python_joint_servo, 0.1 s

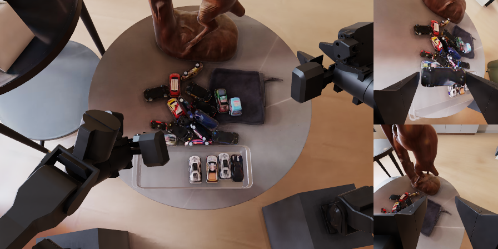R joints 9 50 51 -31 -7 -1, 294 -243 260, 83 25 -50, 26 -96 -5, 45. L joints -41 62 37 -23 5 -38, 220 99 120, 45 -51 -73, -20 -86 47, 69. Camera 15 40 748, 34 -6 -94, -17 -99 0
right.servo_j([0.158, 0.875, 0.898, -0.548, -0.116, -0.010])
right.gripper.move(0.045)
left.servo_j([-0.710, 1.086, 0.650, -0.395, 0.085, -0.665])
left.gripper.move(0.069)

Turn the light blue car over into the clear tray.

right.servo_j([0.310, 0.655, 0.669, -0.418, -0.180, -0.015])
left.servo_j([-0.822, 0.885, 0.435, -0.060, 0.192, -1.002])
left.gripper.move(0.028)
